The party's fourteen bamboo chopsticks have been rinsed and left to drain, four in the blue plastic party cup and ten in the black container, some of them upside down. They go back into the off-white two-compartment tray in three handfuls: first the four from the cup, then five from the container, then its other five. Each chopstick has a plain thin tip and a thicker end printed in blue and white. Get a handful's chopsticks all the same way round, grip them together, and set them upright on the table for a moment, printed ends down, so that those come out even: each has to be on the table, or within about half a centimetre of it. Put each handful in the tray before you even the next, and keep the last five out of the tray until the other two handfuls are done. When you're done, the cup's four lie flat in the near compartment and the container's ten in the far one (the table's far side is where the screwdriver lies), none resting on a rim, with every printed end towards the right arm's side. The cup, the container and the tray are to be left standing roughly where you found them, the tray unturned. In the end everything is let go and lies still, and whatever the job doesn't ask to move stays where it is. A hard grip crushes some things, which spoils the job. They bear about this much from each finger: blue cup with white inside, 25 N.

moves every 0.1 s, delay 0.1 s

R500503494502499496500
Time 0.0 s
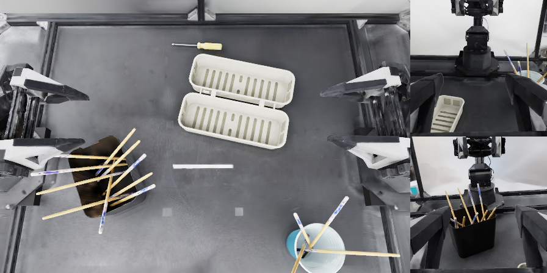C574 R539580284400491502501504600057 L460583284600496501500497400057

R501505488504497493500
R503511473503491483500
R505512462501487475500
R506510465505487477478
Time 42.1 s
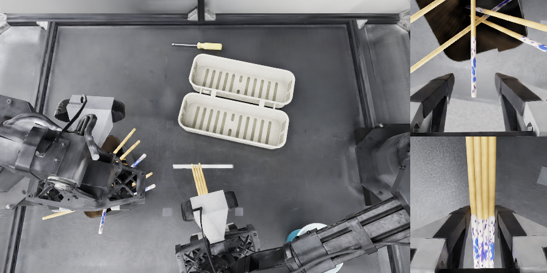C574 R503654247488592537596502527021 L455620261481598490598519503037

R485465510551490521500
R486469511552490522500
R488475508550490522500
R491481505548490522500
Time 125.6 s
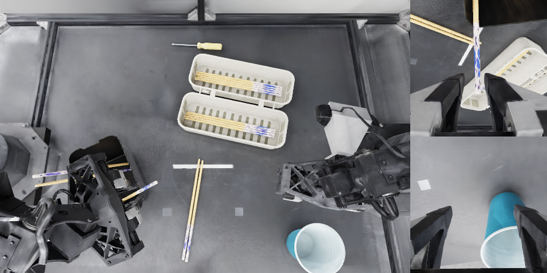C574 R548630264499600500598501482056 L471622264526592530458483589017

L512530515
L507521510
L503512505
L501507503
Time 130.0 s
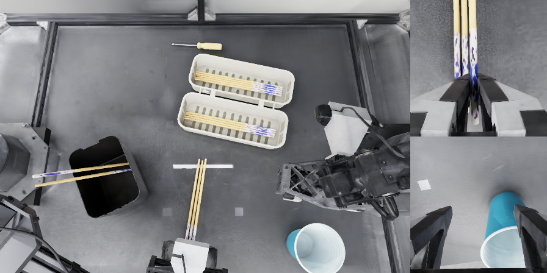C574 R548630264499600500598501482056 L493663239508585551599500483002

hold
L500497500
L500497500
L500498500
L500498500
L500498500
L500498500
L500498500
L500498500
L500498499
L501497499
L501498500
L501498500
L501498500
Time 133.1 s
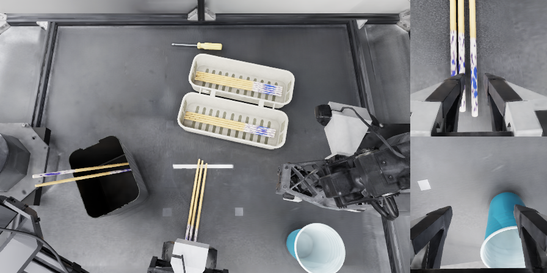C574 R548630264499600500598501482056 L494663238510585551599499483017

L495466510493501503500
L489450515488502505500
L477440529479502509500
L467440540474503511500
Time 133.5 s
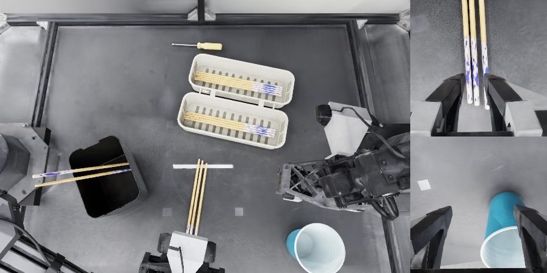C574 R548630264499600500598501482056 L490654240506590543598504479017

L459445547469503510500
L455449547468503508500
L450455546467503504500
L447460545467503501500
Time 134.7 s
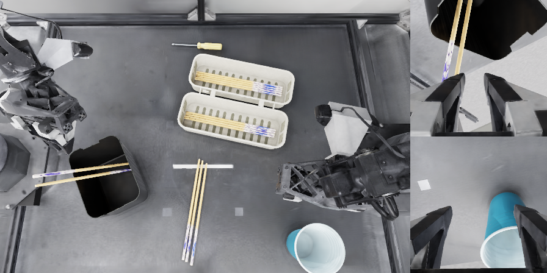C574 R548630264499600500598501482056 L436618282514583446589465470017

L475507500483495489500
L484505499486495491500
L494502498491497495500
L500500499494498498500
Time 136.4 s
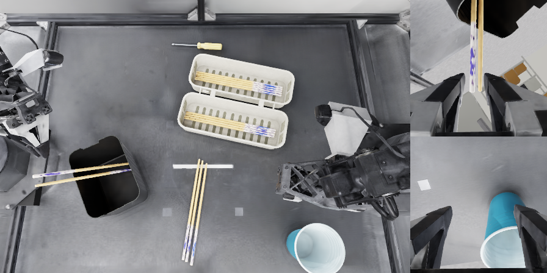C574 R548630264499600500598501482056 L427623278529567432583447484017

L506518476
L505512484
L503506493
L501503496
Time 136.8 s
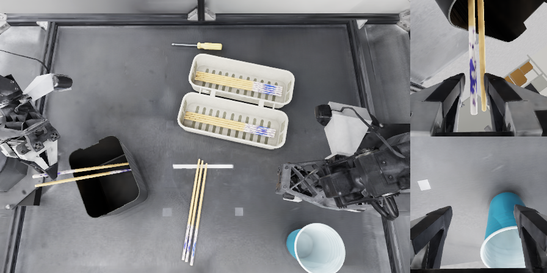C574 R548630264499600500598501482056 L429629271529567432581445480017

L500501499500499500484
L500501500500499500484
L500500500500499501495
hold
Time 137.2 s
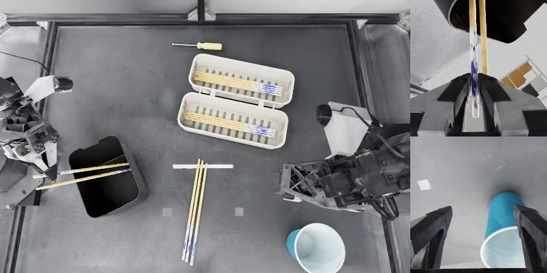C574 R548630264499600500598501482056 L429629271530567432581445481005

L501494500500500502500
L503487501500501502500
L496470498499501503496
L488456495499501504496
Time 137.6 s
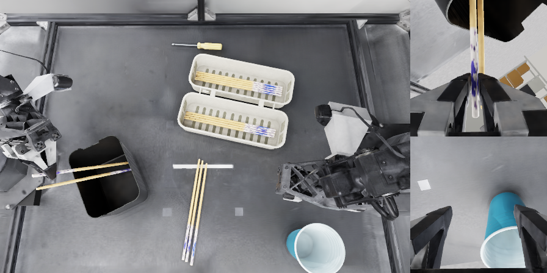C574 R548630264499600500598501482056 L429626271529567432583447483005

L474441489
L464432486
L462431485502500500496
L464433486503500501496
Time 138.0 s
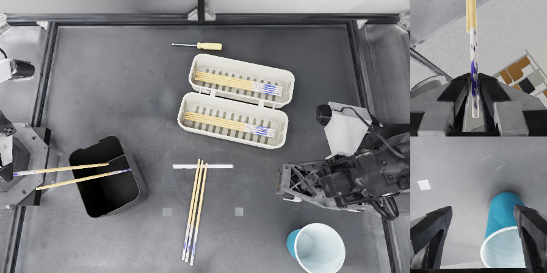C574 R548630264499600500598501482056 L420607267526567431585450483005

L483448495505501505496
L500461504507502510496
L521480510512502514496
L536493513516501516496
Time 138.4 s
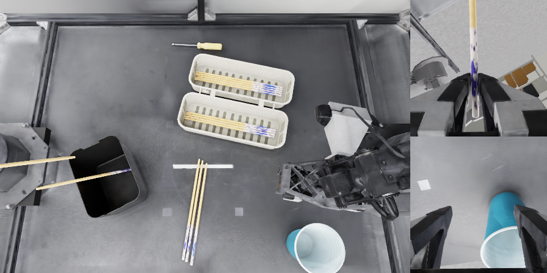C574 R548630264499600500598501482056 L414590266520573435589459481005

L551509510521500517496
L558518507524500518496
L564530499527500517496
L568537493530500516496
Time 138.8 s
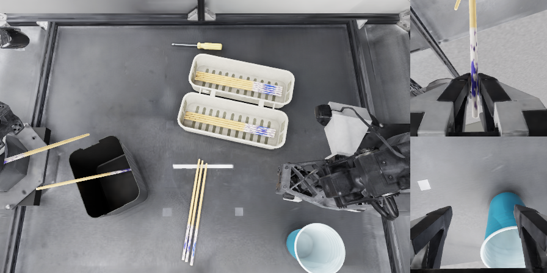C574 R548630264499600500598501482056 L431594269500589455596487475005

L568543485531501511496
L566546479531501508496
L563549474530500503496
L561549471528500499496
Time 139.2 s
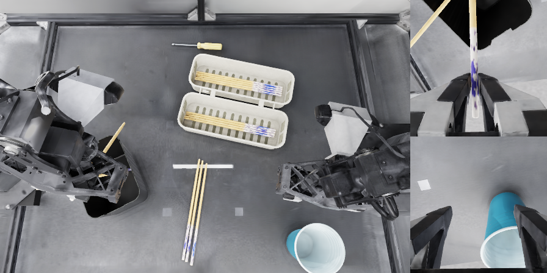C574 R548630264499600500598501482056 L454612263483598489596514475005

L559549469527500495496
L557550468526501493496
L555550466525501489496
L554550465524502486496
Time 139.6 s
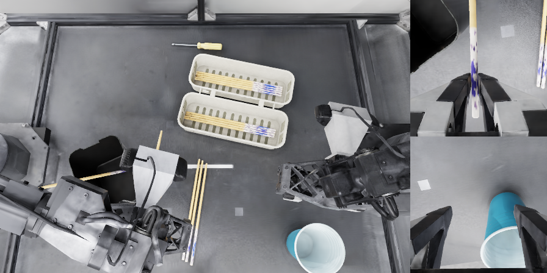C574 R548630264499600500598501482056 L473633253484596521596520482005

L552550465521503483496
L550549465520503481496
L540540474515503483496
L532530481510503485497
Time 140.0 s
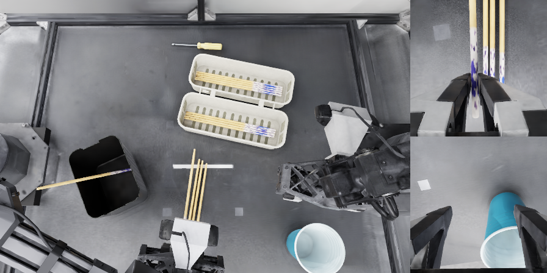C574 R548630264499600500598501482056 L489656242498589546598511485005

L521515489505502489496
L514505494502501492496
L510494494500501493496
L508489495500501494496
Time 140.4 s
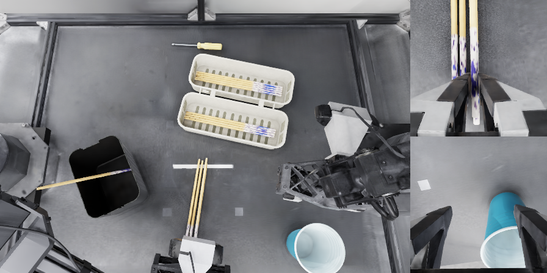C574 R548630264499600500598501482056 L494666240505585552599505484005

L506488496500501495496
L506488495500501496496
L505488495500501496496
L505488495499501496496
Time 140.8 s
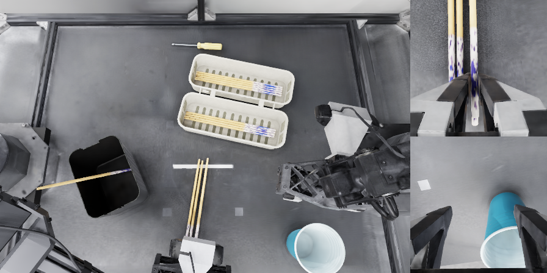C574 R548630264499600500598501482056 L495666240505585552599504484005

L505489496499500496497
L504490496499500497496
L503490496
L502491497
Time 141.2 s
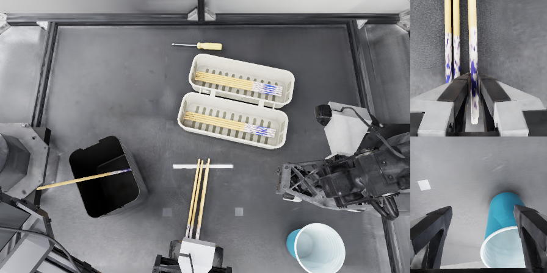C574 R548630264499600500598501482056 L495666239507585552599502483005

L502492499
L502495500
L501498501
hold
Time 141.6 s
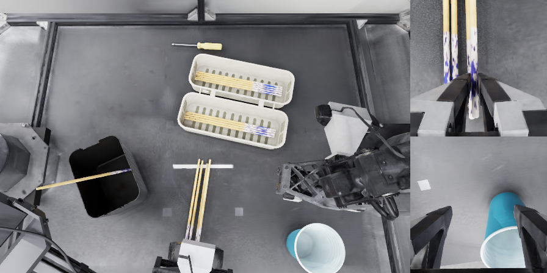C574 R548630264499600500598501482056 L496664238508585551599501483005

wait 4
L502500499
L504500498
L503501498
L501503500
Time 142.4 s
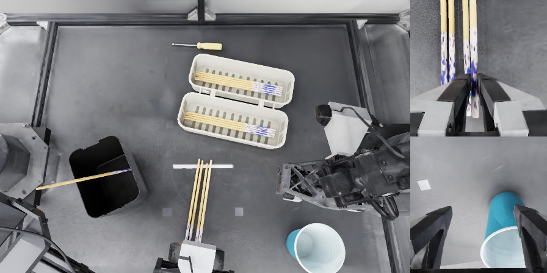C574 R548630264499600500598501482056 L497662238509586551599499484005

L499508501
L499511501
L499511501
L499511501
L498511501501501502514
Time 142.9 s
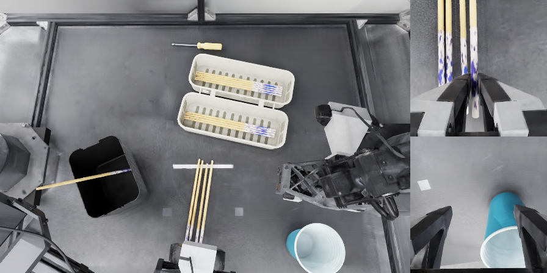C574 R548630264499600500598501482056 L497662237510586550599498483005

L498511502501501502513
L498511502502500502510
L498510502
L499497501500501501500
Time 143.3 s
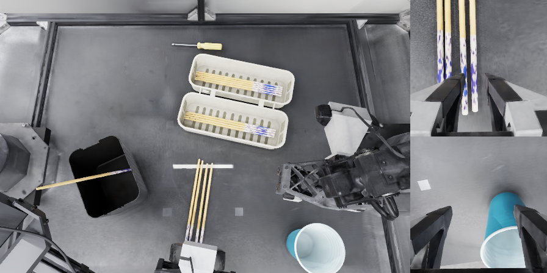C574 R548630264499600500598501482056 L497663237510586551599499483017

L500482499
L492464507496503504500
L484448514493506508500
L472437524487510513500
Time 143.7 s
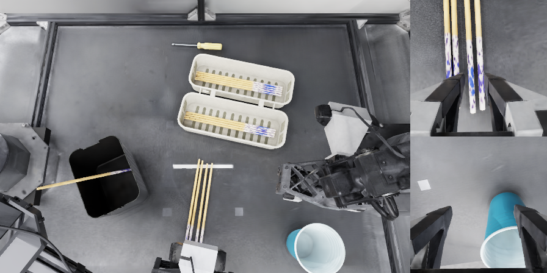C574 R548630264499600500598501482056 L495658238507587549598503479017

L461436532483513518500
L452438536480516519500
L446442536479517518500
L440449536478518516500
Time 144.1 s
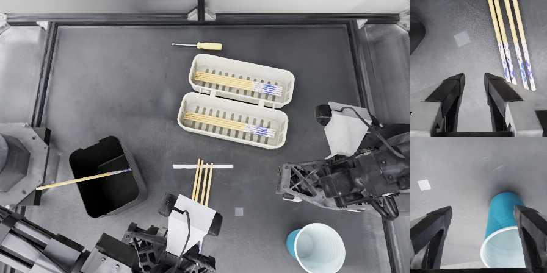C574 R548630264499600500598501482056 L482636248495595531589518458017

L437453535478518515500
L434460535477518513500
L431466534475519512500
L432479530474520512500
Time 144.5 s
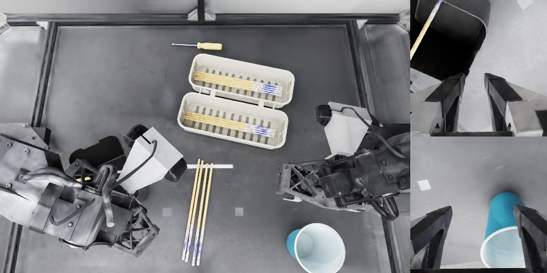C574 R548630264499600500598501482056 L460619261483598507571517432017

L433489525474520512500
L447499516480515510500
L460504510484510508500
L479505503491505506500
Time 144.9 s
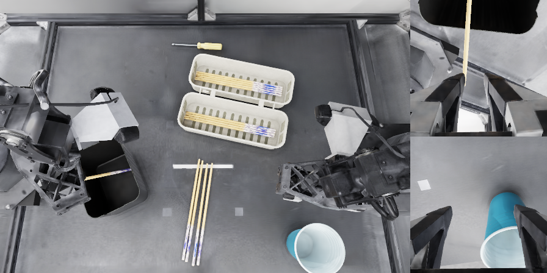C574 R548630264499600500598501482056 L439614270471595486551503414017

L491505500496501504500
L497504498498500503500
L499504499
L499504499
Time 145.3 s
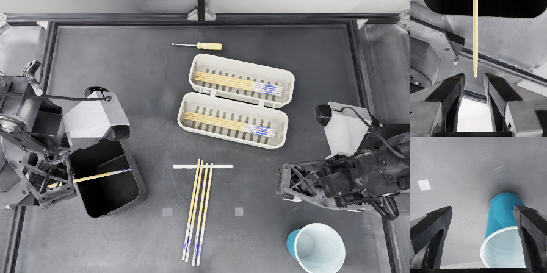C574 R548630264499600500598501482056 L435614270468593483548500412017

L500504499
L500504499
L500503500
L500502500
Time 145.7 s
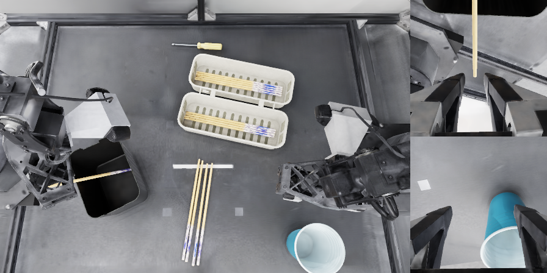C574 R548630264499600500598501482056 L435614270467593482548500412017

hold
hold
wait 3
L496512496500501499500
L491522492500503499500
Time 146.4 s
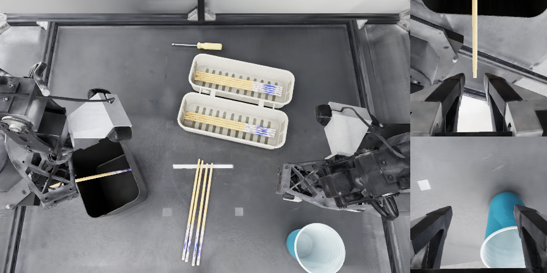C574 R548630264499600500598501482056 L434616270466592482549501413017

L488532490500503498500
L486536489500503498500
L489528492
L493517494
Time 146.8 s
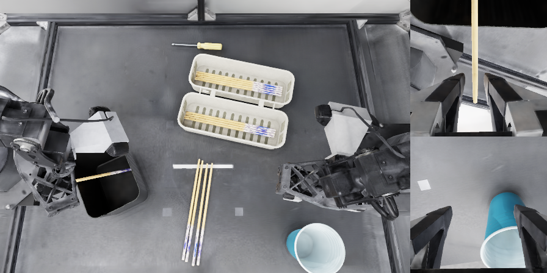C574 R548630264499600500598501482056 L431627268466592482547501412017

L497507496
L499502497
L500499499500501499483
L500499500500501499483
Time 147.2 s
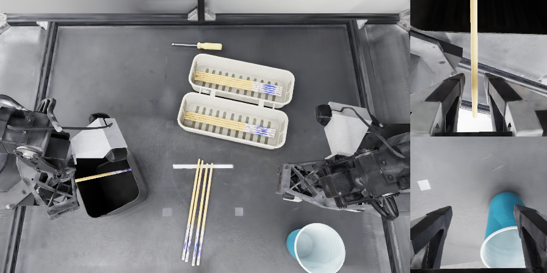C574 R548630264499600500598501482056 L429630267466592482547500412012

L500499500500501499494
hold
L502493500
L505487500499500501500
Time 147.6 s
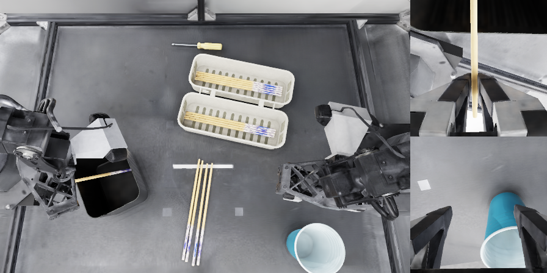C574 R548630264499600500598501482056 L429630267466592482547500411004

L499471496498501502498
L492458492497501503498
L480443487
L472432483
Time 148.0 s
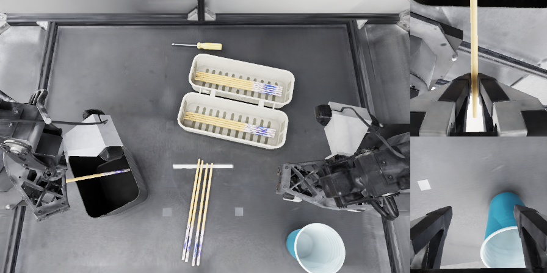C574 R548630264499600500598501482056 L427620266462591481546500411004

L471430481498503498498
L474432482498505497498
L501453489495513492498
L525472495492520488498
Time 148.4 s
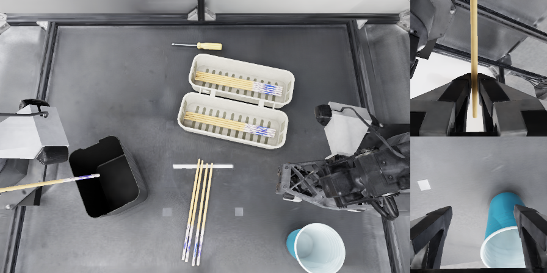C574 R548630264499600500598501482056 L418598260463591480542497409004

L553498503488529484498
L570514509486534483498
L577527514485536483498
L576534515485536484498
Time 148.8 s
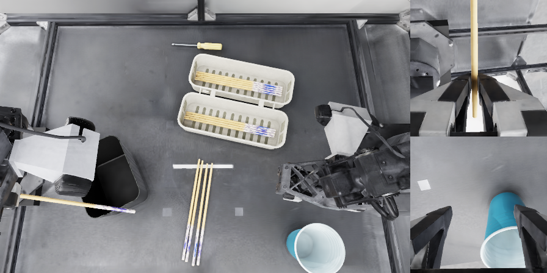C574 R548630264499600500598501482056 L435598260470593478501477403004

L573539516485537485498
L572542516485537484498
L569544516484536484498
L568545515483535483498
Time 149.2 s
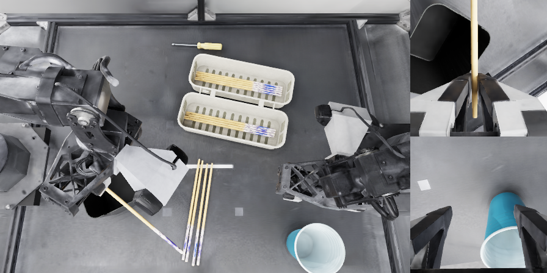C574 R548630264499600500598501482056 L460613265474593473450463422003

L565547515483534481498
L564549515483534479498
L562550515483534477498
L561551514483533477498
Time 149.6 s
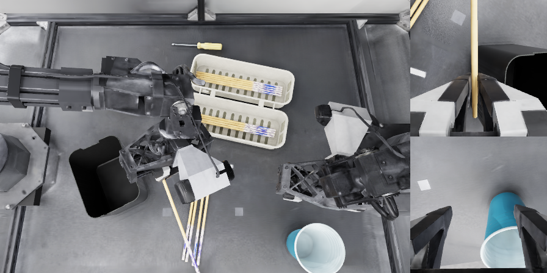C574 R548630264499600500598501482056 L482633270478590463414464463003

L556552513484531476498
L552552513485530475498
L540544510488522479498
L530534507491515483498
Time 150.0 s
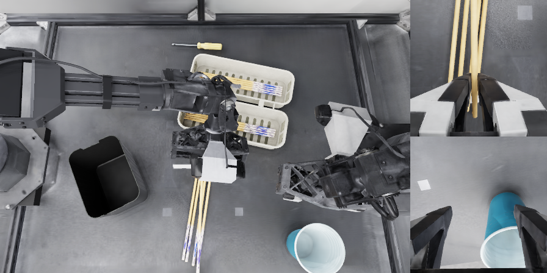C574 R548630264499600500598501482056 L499655275484587453401486508003

L519519503495507489498
L512509501498502494498
L508499500499500496498
L507494501499500496498
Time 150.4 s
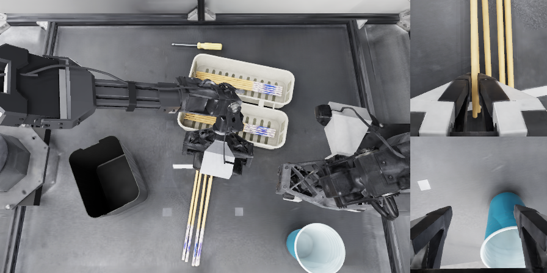C574 R548630264499600500598501482056 L503665276487585450402496518003

L507491500499500497498
L506491500
L505492501
L505491500
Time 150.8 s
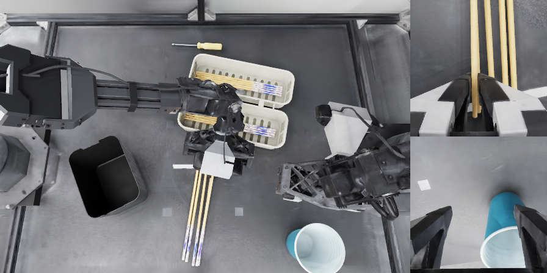C574 R548630264499600500598501482056 L504666276487585449402497519003

L505492501
L503492501
L502494501
L501495501
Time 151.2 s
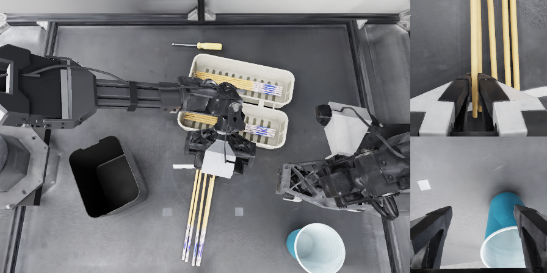C574 R548630264499600500598501482056 L505665276488585449402498519003

L501495500
L501495500
L501495500
L501497500
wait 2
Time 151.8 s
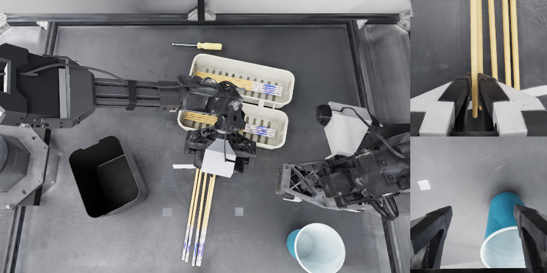C574 R548630264499600500598501482056 L505664276489585449402499518003

hold
L501500501500499500498
L503499500500498500498
L502500500
hold
L501503500
L501506500
L501507501
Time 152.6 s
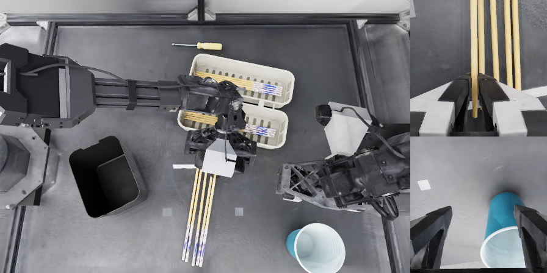C574 R548630264499600500598501482056 L506664276490585449402499518003

L500506500
L499505500500499501515
L499505500500499501515
L499506500500499501511
